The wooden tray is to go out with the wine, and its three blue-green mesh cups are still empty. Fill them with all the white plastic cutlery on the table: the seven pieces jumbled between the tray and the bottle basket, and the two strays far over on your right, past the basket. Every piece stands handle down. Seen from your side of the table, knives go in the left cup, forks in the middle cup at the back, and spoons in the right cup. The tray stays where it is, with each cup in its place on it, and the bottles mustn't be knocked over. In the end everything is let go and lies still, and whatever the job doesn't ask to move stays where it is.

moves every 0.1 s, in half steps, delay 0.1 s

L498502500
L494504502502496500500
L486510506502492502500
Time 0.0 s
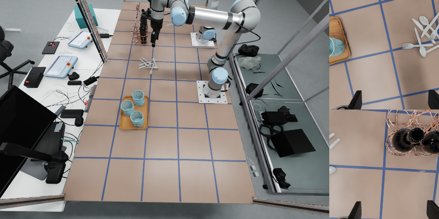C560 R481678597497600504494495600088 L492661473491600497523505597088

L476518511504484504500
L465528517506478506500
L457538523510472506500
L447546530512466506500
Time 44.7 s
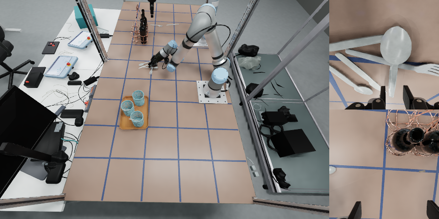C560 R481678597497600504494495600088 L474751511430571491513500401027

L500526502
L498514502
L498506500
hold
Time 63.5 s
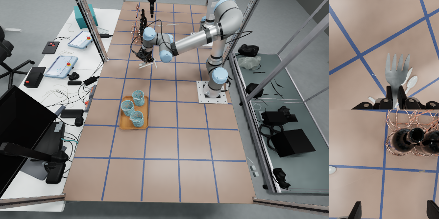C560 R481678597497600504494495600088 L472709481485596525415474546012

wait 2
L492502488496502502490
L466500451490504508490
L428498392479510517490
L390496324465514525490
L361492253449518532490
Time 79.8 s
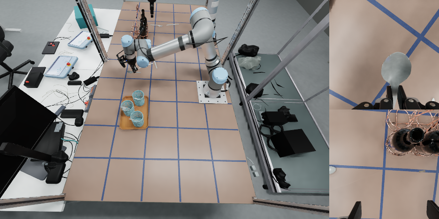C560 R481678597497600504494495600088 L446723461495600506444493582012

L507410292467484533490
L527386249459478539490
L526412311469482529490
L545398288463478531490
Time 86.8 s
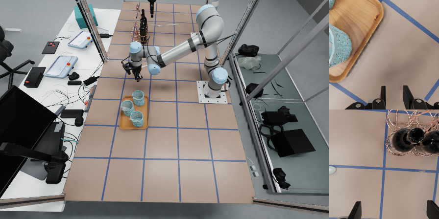C560 R481678597497600504494495600088 L454729452495600502444496582027

L503576696531514457500
L518582722532514449500
L534582737532514445500
L532564689524510455500
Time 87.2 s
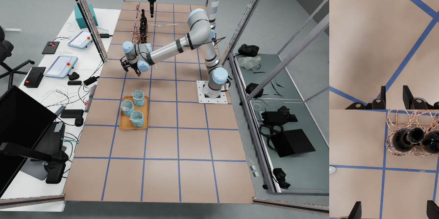C560 R481678597497600504494495600088 L454739478515598515448495585027

L547566703524510449500
L557562702520508449500
L565558700518508447500
L564550682516506451500
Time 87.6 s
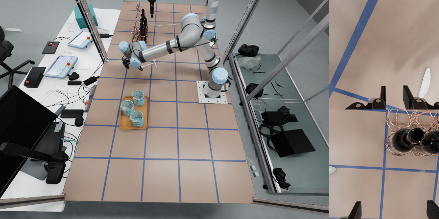C560 R481678597497600504494495600088 L460747503536590524451496587027

L555538640511504462500
L539526593507502474500
L524516553503502484500
L513510528502500492500
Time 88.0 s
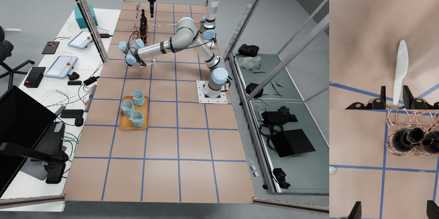C560 R481678597497600504494495600088 L466751518549583527452500588027

L506506514
L504504506
L504504504
L502504502
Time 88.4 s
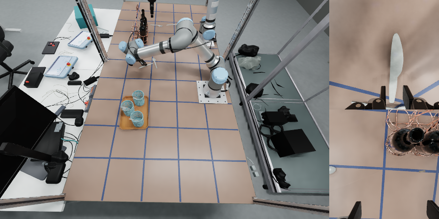C560 R481678597497600504494495600088 L466751520550582527452500588027

hold
hold
hold
hold
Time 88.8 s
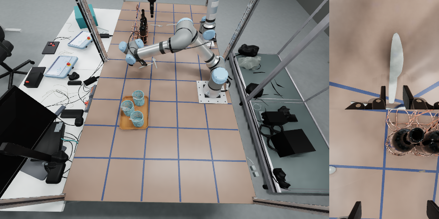C560 R481678597497600504494495600088 L466752520550582527452500588027

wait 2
L500504498
L498512498
L498518496500502500500
L498518496
L500514496
L498508496
L498504498
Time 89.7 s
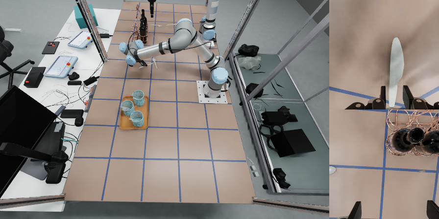C560 R481678597497600504494495600088 L467754520551582527453500588027

L498502498
hold
L498502498
L500504498
L500506498
L500506498
L500508500
L502508500
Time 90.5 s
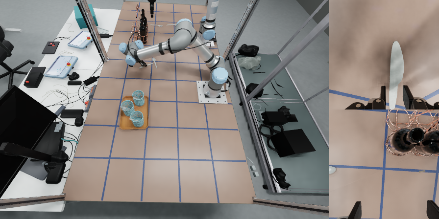C560 R481678597497600504494495600088 L466754520551582527453500588027

L502510500
L502510500
L502510500
L502510500
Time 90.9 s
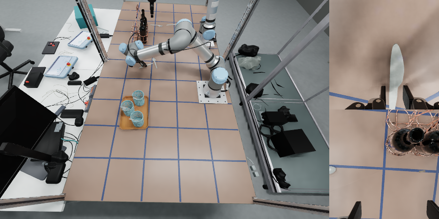C560 R481678597497600504494495600088 L466755520551582527453500588027

L500500500
hold
L500498500
hold
hold
hold
L502498500
L504498500
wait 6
L500498500500500500474
L500498500500498500474
L500498500500500500474
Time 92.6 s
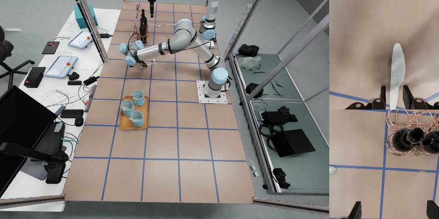C560 R481678597497600504494495600088 L466755520551582527453500588027

hold
L500476500500500500487
L500452500500500500490
L497414474510504514490
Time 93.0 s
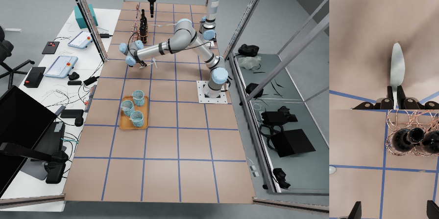C560 R481678597497600504494495600088 L467754520551582527453501588010

L494382446521506527490
L493360420527510539490
L493348402532512549490
L495382422525510539490
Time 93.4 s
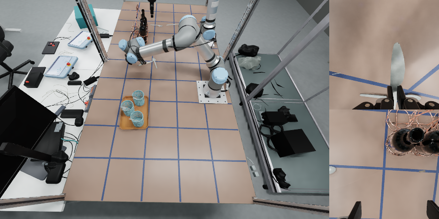C560 R481678597497600504494495600088 L466739513542585533456488589010

L495378418521512543490
L495374414520512547490
L496400432515510538490
L496428450511506528490
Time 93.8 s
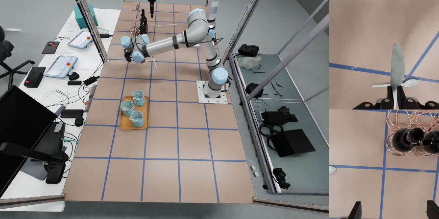C560 R481678597497600504494495600088 L465724503528588539464472589010

L499460472507504516490
L500480486502502508490
L500492494
L500496498
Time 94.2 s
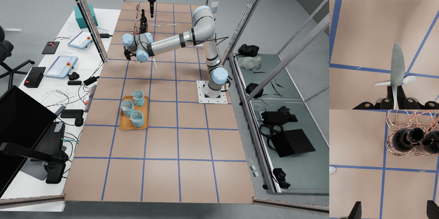C560 R481678597497600504494495600088 L465719499522589541467467589010

hold
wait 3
L496502492502500502490
L485498470502502506490
L468492435505504516490
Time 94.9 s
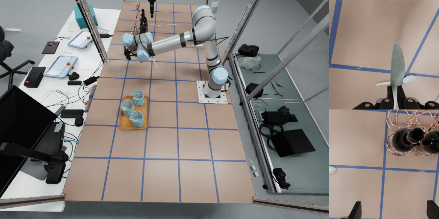C560 R481678597497600504494495600088 L464719499522589541468467589010

L448486392507508526490
L431476344507510538490
L419468299508514548490
L416462257504516556490
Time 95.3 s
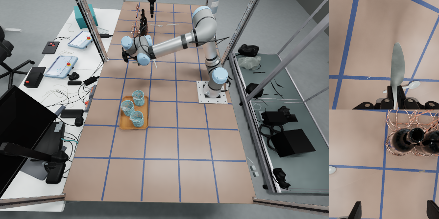C560 R481678597497600504494495600088 L458717485513589543475461589010

L435468302502514546490
L440462274498516552490
L449458248492518556490
L463464295492514544490
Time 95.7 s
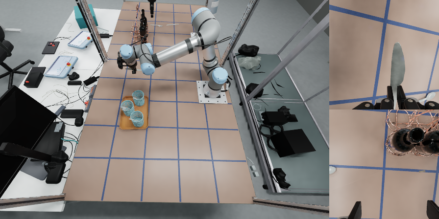C560 R481678597497600504494495600088 L449713458496590543490457590010

L472458261486516551490
L485452234480518555490
L491460284484514545490
L504454256476516547490
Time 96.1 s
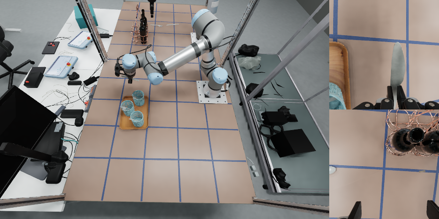C560 R481678597497600504494495600088 L446708428479590538505462592010

L519448243470518547490
L519458295475514537490
L533454281469514539490
L545452280467514537490
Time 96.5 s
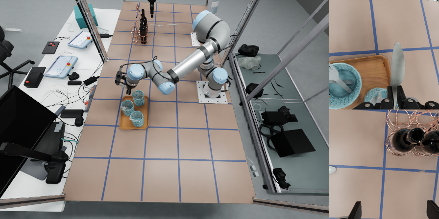C560 R481678597497600504494495600088 L447702401466589530517474595010

L554450276463514537490
L559452288463514533490
L556458320467512527490
L545468366475510519490
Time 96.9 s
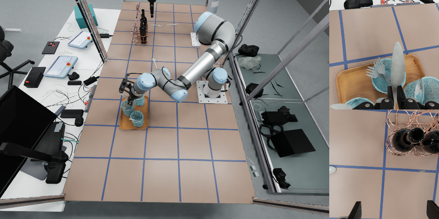C560 R481678597497600504494495600088 L453697375454587520525491596010

L531478413482506513490
L520488449490504506490
L511494476494502504490
L506496488
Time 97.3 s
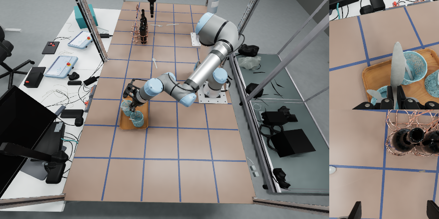C560 R481678597497600504494495600088 L457694364450585515528499596010

L502498496
hold
hold
hold
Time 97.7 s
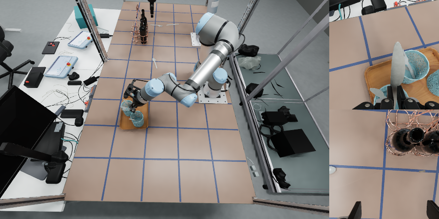C560 R481678597497600504494495600088 L457694364450585514528500596010

hold
L500524498
L502582490
L508656486
L516722487
L526746495
L528718503
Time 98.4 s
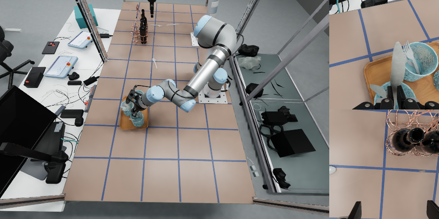C560 R481678597497600504494495600088 L458713362449585514528501596010

L524656505
L516598505
L510552504
L504528502
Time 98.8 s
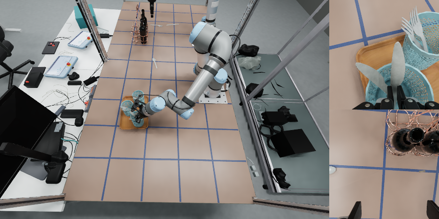C560 R481678597497600504494495600088 L461730363449585514528501596010

L502514502
L502510500
L502506500
hold
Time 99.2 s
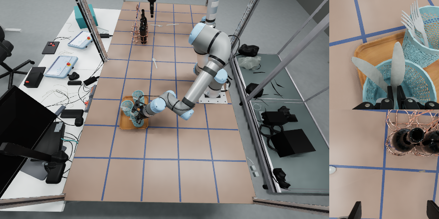C560 R481678597497600504494495600088 L461732363450585514528500596010

hold
hold
hold
L500498500500500500517
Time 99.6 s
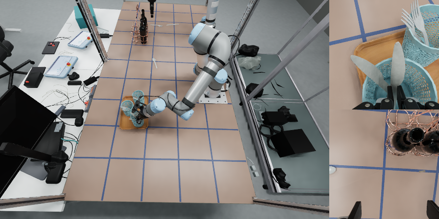C560 R481678597497600504494495600088 L461732363450585515528500596010

L500498500500500500517
L498498500500500500517
L498498500500500500517
L522456493500500500509
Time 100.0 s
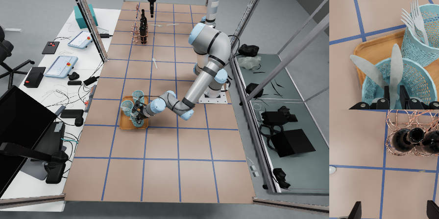C560 R481678597497600504494495600088 L461732363450585515528500596027

L548416486
L551390526502508486500
L548380572503518474500
L540382615503528460500
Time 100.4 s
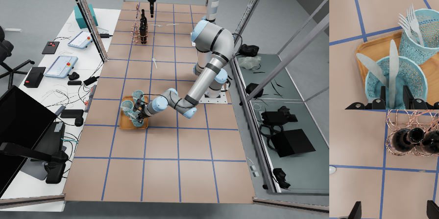C560 R481678597497600504494495600088 L466723364452586516529498596027

L533384643500534452500
L524412617499528460500
L524412623495530460500
L524412629493532458500
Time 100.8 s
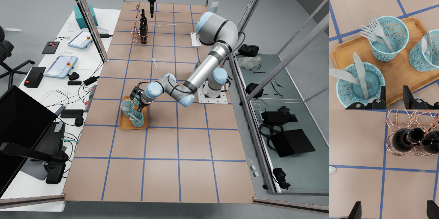C560 R481678597497600504494495600088 L469711379471593522540491591027

L518430603493526468500
L513448574493518476500
L507468544496510486500
L505482522498506494500
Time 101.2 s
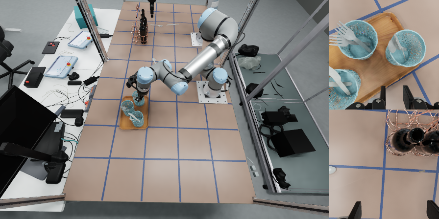C560 R481678597497600504494495600088 L471703390485597521548488587027

L502490510
L502494504
hold
hold
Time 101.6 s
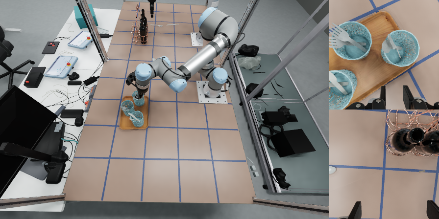C560 R481678597497600504494495600088 L472702392487597521549488586027

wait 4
L496506506500500498500
L489518530498504492500
L476534569498510486500
L464554617493518476500
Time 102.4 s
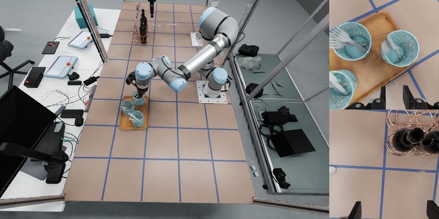C560 R481678597497600504494495600088 L471703394488597521550488586027

L456574668491526468500
L453592716485534462500
L464576681487528470500
L471586711481534467500
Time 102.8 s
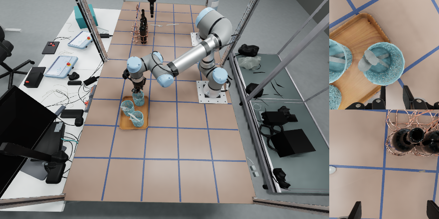C560 R481678597497600504494495600088 L465711414503599517557484581027

L480594743475540465500
L487578699479532471500
L498588736471538469500
L515598764465544469500
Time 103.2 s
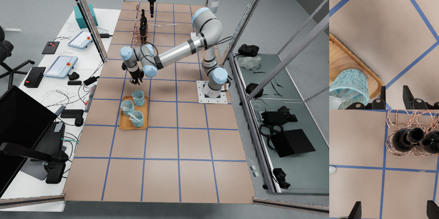C560 R481678597497600504494495600088 L463721439517598507566483573027

L515578716469538477500
L532588747463544477500
L551592764457548479500
L545574713465540485500
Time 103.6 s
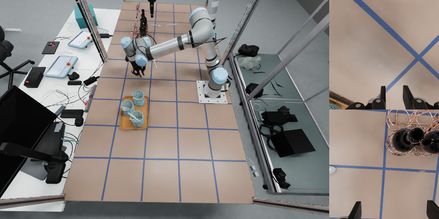C560 R481678597497600504494495600088 L465732468527596489576486563027

L562580732460544487500
L578580737458548491500
L566564688466538493500
L579564695464542497500
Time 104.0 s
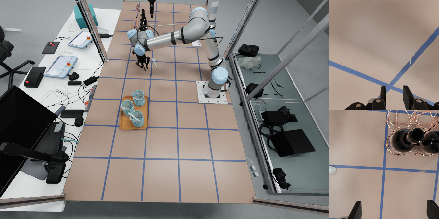C560 R481678597497600504494495600088 L473741496528591468586491550027

L584562687466542499500
L588560681466542501500
L584554661470538503500
L568542624478528503500
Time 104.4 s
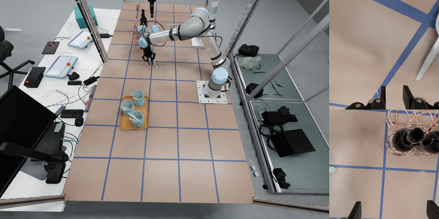C560 R481678597497600504494495600088 L482748518521585452594497535027

L547528582484518503500
L530518547492510502500
L517510525494506500500
L508506512
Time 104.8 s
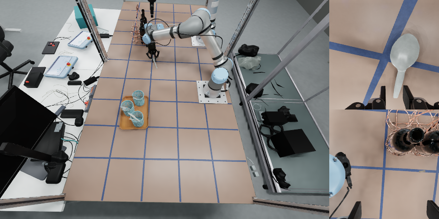C560 R481678597497600504494495600088 L488751528516582445596500528027

L504504506
L502504502
L502504502
hold
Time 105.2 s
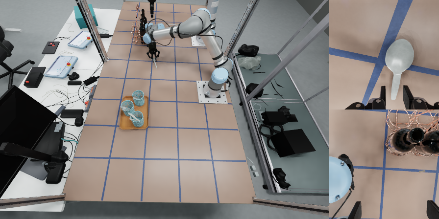C560 R481678597497600504494495600088 L488751528516582444596500527027

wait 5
L500506502
L500518508
L500524512
L502522512
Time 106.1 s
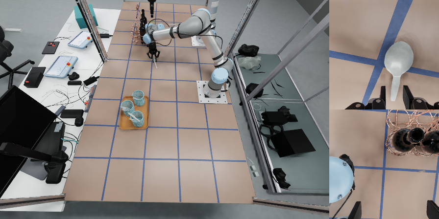C560 R481678597497600504494495600088 L488753529516581444596500527027

L502516510
L502510506
L502506504
L502504504
